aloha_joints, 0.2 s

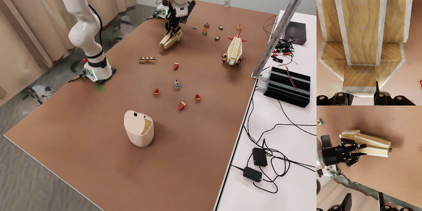R joints 18 0 9 -114 40 95 13, 353 -151 350, -49 47 -74, -9 -87 -49, 44. L joints -7 22 -54 -136 -108 169 -32, 259 32 101, -6 -69 -72, 100 -8 -1, 32. Camera 861 -1146 848, -33 52 -78, 87 50 -3
[-0.118, 0.392, -0.944, -2.379, -1.882, 2.957, -0.564, 0.36, 0.308, -0.001, 0.159, -1.998, 0.706, 1.655, 0.225, 0.50]

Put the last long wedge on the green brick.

[-0.121, 0.390, -0.931, -2.378, -1.923, 2.947, -0.532, 0.00, 0.308, -0.001, 0.159, -1.998, 0.706, 1.655, 0.225, 0.50]
